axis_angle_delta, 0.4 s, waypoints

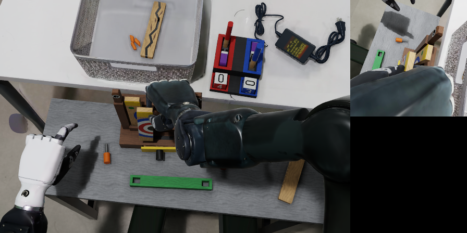R 436 125 142, -6 55 -83, 96 27 11, 12, tips -29 91 165, -31 130 174, -32 98 117, -51 101 113, -69 103 108. L 388 283 84, 71 -30 -63, 67 6 74, 44, tips -12 91 170, -14 151 180, 0 104 118, 20 108 119, 38 109 119. Camera 150 50 875, 36 3 -93, 8 -100 0

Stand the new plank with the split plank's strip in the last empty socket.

right position: 1.0 -0.1 0.0; rotation: -0.87 -0.49 -0.08 4.4; gripper: 0.0; thumb: 0.0 0.0 0.0; index: 0.0 0.0 0.0
left position: 0.1 4.0 -0.6; rotation: 0.79 0.02 0.62 10.8; gripper: 5.0; thumb: 0.0 0.1 0.0; index: 0.0 0.0 0.0; ring: 0.0 0.0 0.0
